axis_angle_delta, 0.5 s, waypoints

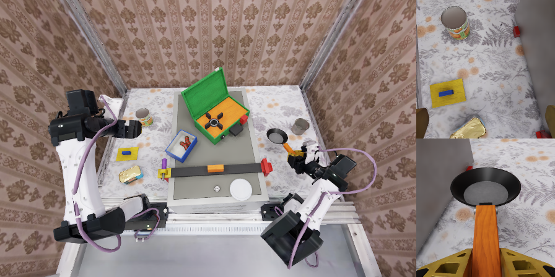R 214 -336 145, 81 35 -46, 35 -93 -10, 20. L 259 330 304, 57 -8 -82, -13 -99 1, 93. Camera -108 3 845, 50 3 -87, 0 -100 -3

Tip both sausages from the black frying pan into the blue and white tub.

right position: -1.3 -2.3 -3.9; rotation: -0.63 -0.75 0.19 13.2; gripper: 0.0
left position: 0.0 0.0 0.0; rotation: -0.53 0.80 -0.27 0.1
